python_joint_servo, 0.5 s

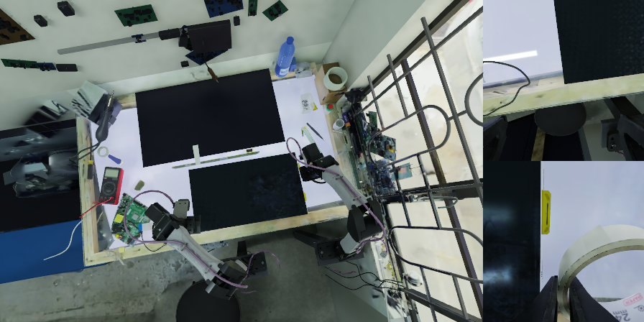R joints 13 112 78 -55 0 8, 348 -142 50, 1 0 -100, 9 -100 0, 9. L joints 42 97 85 -81 2 50, 221 415 164, -1 -6 -100, -12 -99 6, 90. Camera 229 193 1252, 19 -4 -98, -17 -99 0
right.servo_j([0.219, 1.957, 1.355, -0.966, 0.004, 0.135])
right.gripper.move(0.009)
left.servo_j([0.736, 1.693, 1.488, -1.407, 0.035, 0.867])
left.gripper.move(0.090)

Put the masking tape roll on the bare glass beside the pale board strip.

right.servo_j([0.215, 2.011, 1.313, -0.882, 0.005, 0.114])
right.gripper.move(0.002)
